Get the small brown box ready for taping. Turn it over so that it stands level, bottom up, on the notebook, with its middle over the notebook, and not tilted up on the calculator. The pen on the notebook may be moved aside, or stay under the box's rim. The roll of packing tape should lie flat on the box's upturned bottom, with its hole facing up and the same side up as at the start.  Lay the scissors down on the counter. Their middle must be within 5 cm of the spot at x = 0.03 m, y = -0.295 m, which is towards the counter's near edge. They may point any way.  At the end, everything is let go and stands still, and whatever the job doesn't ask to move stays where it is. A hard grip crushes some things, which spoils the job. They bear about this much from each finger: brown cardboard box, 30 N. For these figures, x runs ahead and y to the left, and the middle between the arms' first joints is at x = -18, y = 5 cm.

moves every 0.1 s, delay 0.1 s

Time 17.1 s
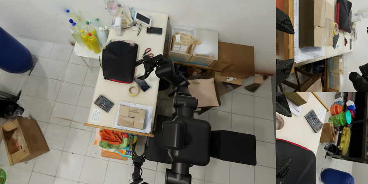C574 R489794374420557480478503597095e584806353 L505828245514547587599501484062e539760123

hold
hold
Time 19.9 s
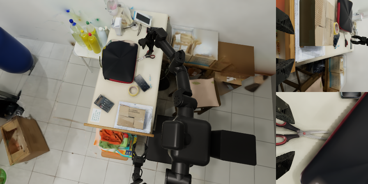C574 R516839447478597486446500584069e568765379 L506828244514547587599500484062e538758123

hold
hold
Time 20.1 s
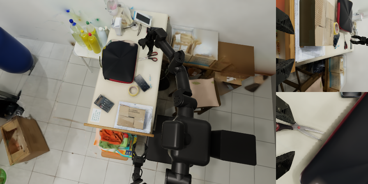C574 R516840447478597486446500584069e567765379 L506828244514547587599500484062e538758123

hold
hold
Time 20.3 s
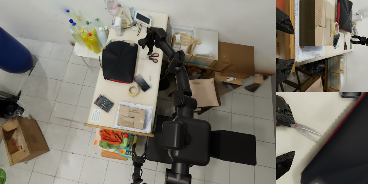C574 R516840447478597486446500584069e567765379 L506828244514547587599500484062e538758123

Re493509497
Re490513495
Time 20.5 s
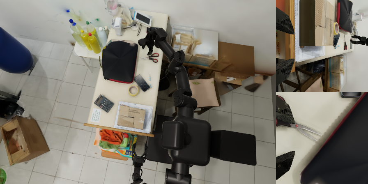C574 R517840448480597487446500584069e567766379 L506828244514547587599500484062e538758123

R492501496498501504500
R495500495498501502500
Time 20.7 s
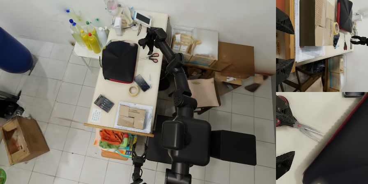C574 R517840448479597488446499584069e565768378 L506828244514547587599500484062e538758123

R499502494
R502504495
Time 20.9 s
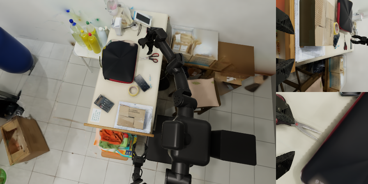C574 R516839448477597487447499584069e565768378 L506828244514547587599500484062e538758123

R501504496
R499502497
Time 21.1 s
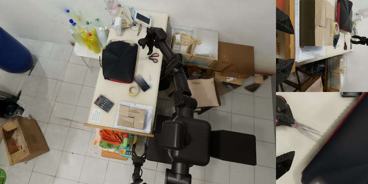C574 R516840448478597487446500584069e565768378 L506828244514547587599500484062e538758123

hold
hold
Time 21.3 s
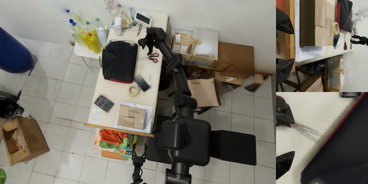C574 R516840447478597486446500584069e565769378 L506828244514547587599500484062e538758123

hold
hold
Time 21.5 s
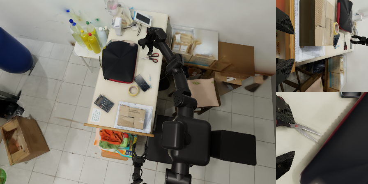C574 R516840447478597486446500584069e565769378 L506828244514547587599500484062e538758123

R504501498499504502500
R508501496498508504500
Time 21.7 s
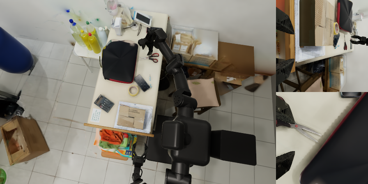C574 R516840447477596486447500585069e566770378 L506828244514547587599500484062e538758123

R522506492498515506500
R530510489497521509500
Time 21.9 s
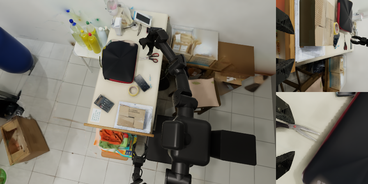C574 R516839446471595486454499589069e573773377 L506828244514547587599500484062e538758123

R537513486496525511494e564538476
R539514485495526511494e555538470
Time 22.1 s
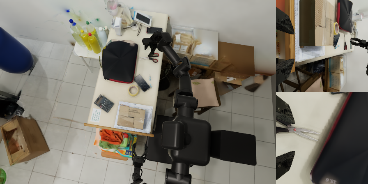C574 R520840444462592490469498595069e583780374 L506828244514547587599500484062e538758123

R529517488496519507489
R515518491498513506492
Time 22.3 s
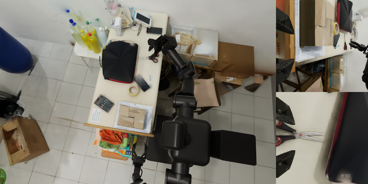C574 R527842442454588494486499599064e593787369 L506828244514547587599500484062e538758123

R501518494499506503490
R495519497499502501493
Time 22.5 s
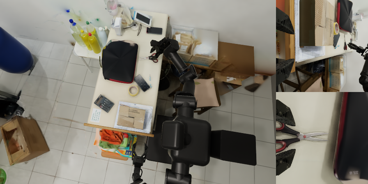C574 R529846440450587497493500600058e595791365 L506828244514547587599500484062e538758123

R493514499500500500494
R495509499
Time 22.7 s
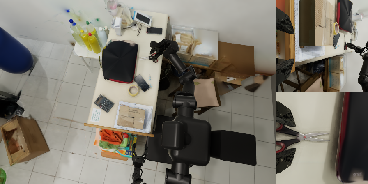C574 R528849440450587497494500600053e595793364 L506828244514547587599500484062e538758123

R497504499500500500460
R499502499500500500460
